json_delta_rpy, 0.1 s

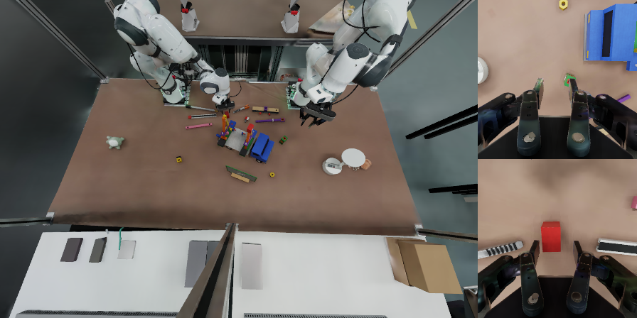R 157 -92 50, 3 -1 -100, 23 -97 2, 50. L 452 368 365, 19 -8 -98, -42 -91 0, 32. Camera 877 25 1053, -31 0 -95, -2 100 0

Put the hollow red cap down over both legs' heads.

{"right": {"position": {"x": 0.2, "y": 0.3, "z": 0.3}, "rotation": {"roll": 0.2, "pitch": -0.1, "yaw": 0.0}, "grip": 0.58}}
